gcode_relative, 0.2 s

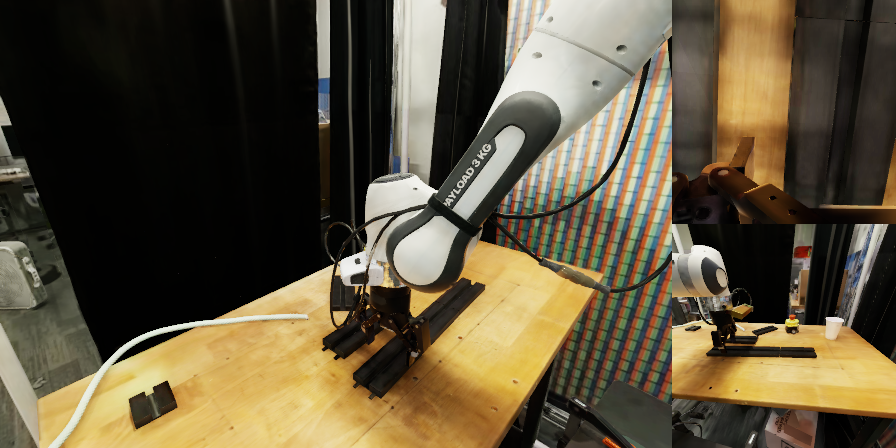R 460 131 21, -1 0 -100, -97 -23 1, 83. Camera 87 483 477, 79 -51 -35, -56 -83 -4

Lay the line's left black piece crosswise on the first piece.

G91 G1 X0.0 Y-0.1 Z-0.5
